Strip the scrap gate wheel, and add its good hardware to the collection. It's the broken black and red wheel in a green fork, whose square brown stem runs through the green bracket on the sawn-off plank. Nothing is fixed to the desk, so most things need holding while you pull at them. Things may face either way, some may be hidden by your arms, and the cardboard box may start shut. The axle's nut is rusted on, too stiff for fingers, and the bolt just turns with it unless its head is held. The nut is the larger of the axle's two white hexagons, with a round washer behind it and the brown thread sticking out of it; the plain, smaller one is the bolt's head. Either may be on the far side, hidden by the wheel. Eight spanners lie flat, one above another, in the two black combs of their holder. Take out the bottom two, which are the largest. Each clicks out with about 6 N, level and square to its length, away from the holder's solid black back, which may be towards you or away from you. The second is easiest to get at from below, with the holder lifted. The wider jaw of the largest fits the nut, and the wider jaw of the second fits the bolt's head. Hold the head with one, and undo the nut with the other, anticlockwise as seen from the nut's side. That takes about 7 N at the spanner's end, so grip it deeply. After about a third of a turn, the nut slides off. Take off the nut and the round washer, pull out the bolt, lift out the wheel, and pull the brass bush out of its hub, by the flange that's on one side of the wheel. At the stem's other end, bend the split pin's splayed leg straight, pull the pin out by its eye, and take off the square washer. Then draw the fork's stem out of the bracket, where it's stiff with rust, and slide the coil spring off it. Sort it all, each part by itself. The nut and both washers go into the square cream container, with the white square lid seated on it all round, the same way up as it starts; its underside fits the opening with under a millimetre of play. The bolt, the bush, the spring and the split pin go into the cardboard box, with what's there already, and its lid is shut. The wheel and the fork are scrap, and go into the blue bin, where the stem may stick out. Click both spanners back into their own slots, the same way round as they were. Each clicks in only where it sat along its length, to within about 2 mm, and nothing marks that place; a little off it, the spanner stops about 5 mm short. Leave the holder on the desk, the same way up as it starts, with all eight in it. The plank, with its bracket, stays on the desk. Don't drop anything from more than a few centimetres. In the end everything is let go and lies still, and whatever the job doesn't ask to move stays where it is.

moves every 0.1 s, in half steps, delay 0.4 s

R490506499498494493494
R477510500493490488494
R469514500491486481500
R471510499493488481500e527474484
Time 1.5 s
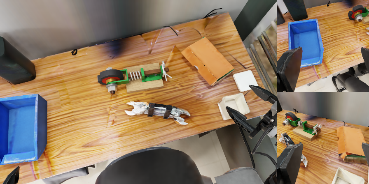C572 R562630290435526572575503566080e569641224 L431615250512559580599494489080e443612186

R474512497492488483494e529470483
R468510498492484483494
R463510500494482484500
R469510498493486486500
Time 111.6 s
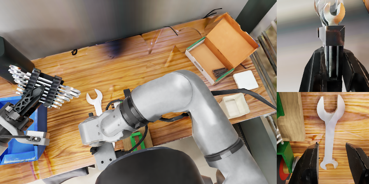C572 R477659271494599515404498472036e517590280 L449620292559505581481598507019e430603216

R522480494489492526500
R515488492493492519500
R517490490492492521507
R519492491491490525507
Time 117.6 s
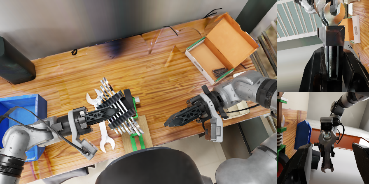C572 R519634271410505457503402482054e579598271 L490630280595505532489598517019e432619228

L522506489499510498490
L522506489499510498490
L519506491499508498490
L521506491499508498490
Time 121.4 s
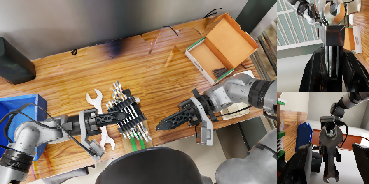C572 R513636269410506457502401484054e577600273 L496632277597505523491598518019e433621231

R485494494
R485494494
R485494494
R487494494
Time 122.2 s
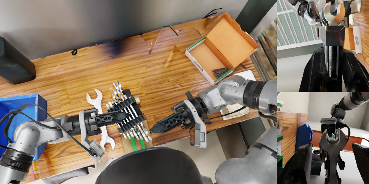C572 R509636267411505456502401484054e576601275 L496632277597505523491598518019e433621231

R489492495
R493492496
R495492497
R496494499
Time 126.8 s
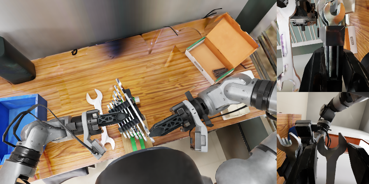C572 R507627264411505455503401483040e578596272 L496640279597503523493598519019e435625233

R499496504 L498508499
R499496504 L498508499
R499496504 L498508499
R499496504 L499508498
R501498504 L501504498
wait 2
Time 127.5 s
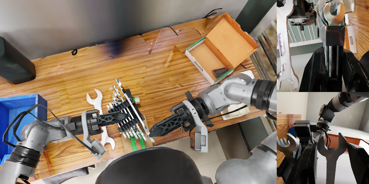C572 R507627264411505455503401484040e578596272 L495640279597503523493598518019e435625233

hold
hold
hold
hold
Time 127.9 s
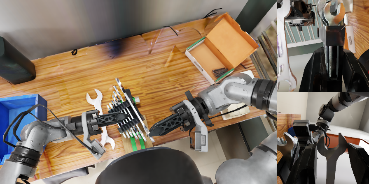C572 R507626264411505455503401484040e578596272 L495641279597504523492598518019e435625233

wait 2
L489504510488490499490
L481506518476480498490
L481504518476480496490
L480502521476478496490
L477504523474474495490
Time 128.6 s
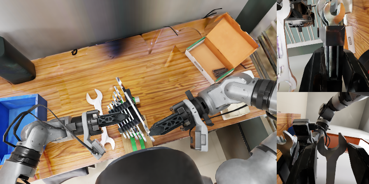C572 R507626264411504455503401484040e578596272 L495641279597505523491598518019e435625233

L480504521478478496490
L480502521477478494490
L482500522473476493490
L481502518476478496490
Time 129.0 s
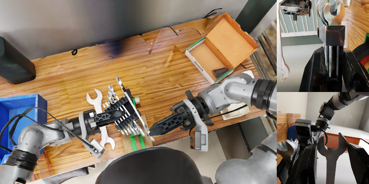C572 R507626264411504455503401484040e578596272 L492642282594507533491600503019e434625231

R500498506493502496490 L480500520476478496490
R501496513483504493490 L480502520474478495490
R501496513483504493490 L483502518479480494490
R501496519475506491490 L483502516479480494490
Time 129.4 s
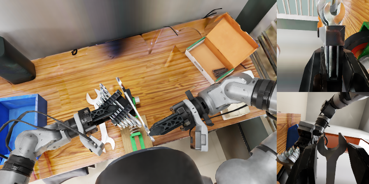C572 R507626264411505455503401484040e578596272 L488643286588512546494599487019e433623228

R504494524466508487490 L483504516476478496490
R503494521468506489490 L482502514478482496490
R504494524466508489490 L483502516479480494490
R503494526464508488490 L483504518476480496490
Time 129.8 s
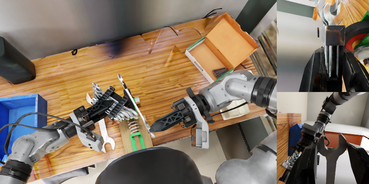C572 R508626266410504457500401490040e578596273 L485644289582517555498596473019e432622226

R502494523470508490490 L483502516480482497490
R504494524466508489490 L481502516478480496490
R505494526460508485490 L481502518474478495490
R503494521468506489490 L484502514480482497490
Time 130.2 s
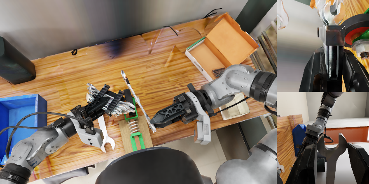C572 R508624270409503459493400507040e576596274 L482645292575523562505591460019e432620224

R507498514466508489490 L484504514478482498490
R510502509462510486490 L481502518478480498490
R507500506470508490490 L483500516484484500490
R510504501468508489490 L483500516482482497490
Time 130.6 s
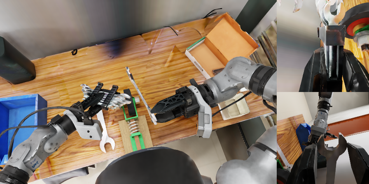C572 R509623274407503463487404526040e575595276 L478646295567531568513584448019e431618223

R516510496464508488490 L481500518478480498490
R514508495470508490490 L483498516482484499490
R514510493468508489490 L481498518482482499490
R518512488464510486490 L478498521478478498490
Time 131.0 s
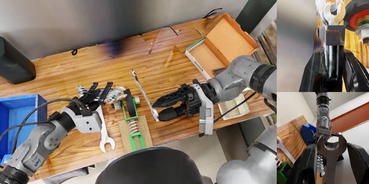C572 R510623276406503467482412543040e574595276 L475648298559539570522576439019e431617223

R514510487468506489490e511504490 L483494518484482500490
R514512485466508489490e511504489 L482494520482482499490
R514512485461508490490 L482496522480480499490
R512506487469506492490 L482494520486484498490
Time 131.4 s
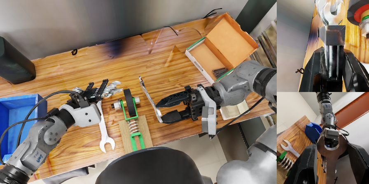C572 R513624275404505471478421558040e575595275 L472650300552549570531566432019e430616224

R512508487473504493490 L480496520484482500490
R511506489475504493490 L477496523480478499490
R509506488479504494490 L479492523484480500490
R506502491485502496490 L475496522482478499490
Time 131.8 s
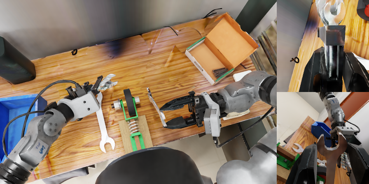C572 R515626274404507475476435572040e577594274 L469651303544558569541555428019e431615227

R504500493492500500490 L469496525477476500490
R502500494 L474492526484480500490
R502500494 L469494525482478499490
R502500494 L467498524477474500490
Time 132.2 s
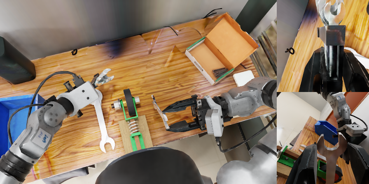C572 R516627273403508476476444579040e577594273 L466652305537566565551544426019e431615231

R502502492e508506494 L472494526484480500490
R502502492e508506492 L471498523481478501490
L467500524477474500490
R499496498 L472494526482478499490
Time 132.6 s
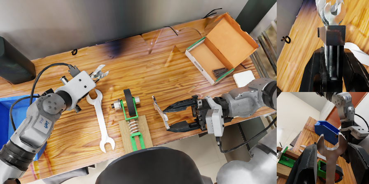C572 R516627273403508477477445580040e577594273 L463653308531575559560532427019e433615237

L467496524480476499490
L465498524477474500490
L473494524484478500490
L467496522481478501490
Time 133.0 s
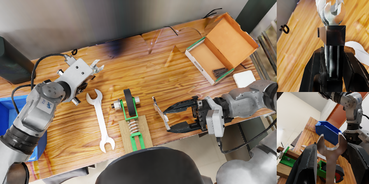C572 R517627272403508476476445580040e578595272 L460654311525582551570521432019e436613244

L463496523481476503490
L468494527482478504490
L463496521482478504490
L464496519483478502490
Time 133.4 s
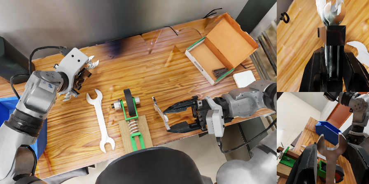C572 R517627272403508476476446580040e578595272 L457656313521589541579510439019e440611251

L466494520483480502490
L468494518488484505490
L472498513494490507490
L473500507498494508490
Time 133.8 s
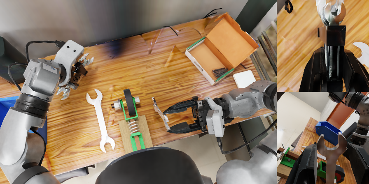C572 R517627272403507476476446581040e578595272 L454657316518593532585501448019e445609257

L480500507502498507490
L485500508502500507490
L485500508502500507490
L485498508502500507490
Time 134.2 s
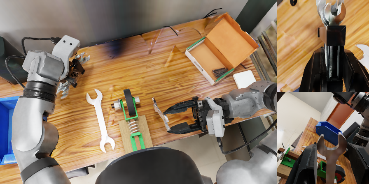C572 R517627272403507476476447581040e578595272 L451658318517595525590496456019e452607262

L484500506502500509490
L486502505502500507490
L486502507502500507490
L487500509502500507490
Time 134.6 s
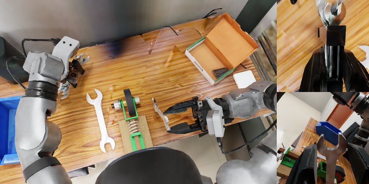C572 R517627272403507476476447581040e578595272 L451660318517595525590496457019e453608263

L485498508502500507490
Re506504491 L486500507502500507490
Re508504492 L486500507502500507490
R497496503 L488500507500502506490
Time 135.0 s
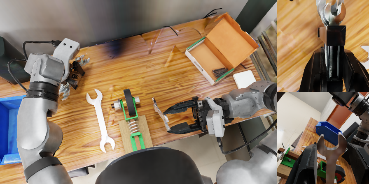C572 R517627272403507476476447581040e578595272 L451662318517595525590495457019e453609263

R495496505 L488494507502502509490
R497500503 L484492506502502509490
R497500503 L484488504502502509490
R497500503 L484490504502500507490
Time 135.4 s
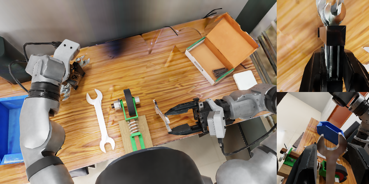C572 R517627271403507476476448582040e579596271 L451664318517595525591495458019e454610263

L486490505502502509490
L486490505502502507490
L486488505502500507490
L486488505502500507490
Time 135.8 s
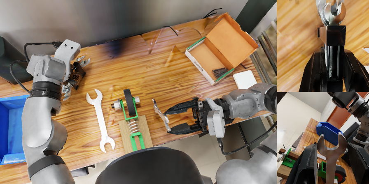C572 R517627272403507476476447581040e579596271 L451664318517595524590495458019e455610264

L486488505502500507490
L486490505502500507490
L486490505502502507490
L486490505500502506490
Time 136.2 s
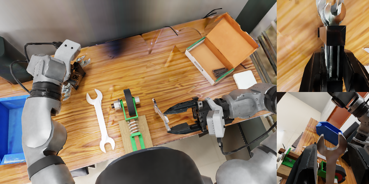C572 R517627272403507476476447582040e579596271 L451664318517595524590495457019e455610264

L486488505500502506490
L484488506502500509490
L485486508504502509490
L485484508504502507490
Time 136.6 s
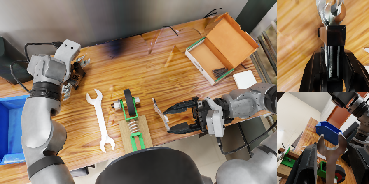C572 R517627272403507476476447581040e579596271 L451664318517595525590495457019e455610264

L486484507502502507490
L486486507502502507490
L486486507504502509490
L487486509504502509490
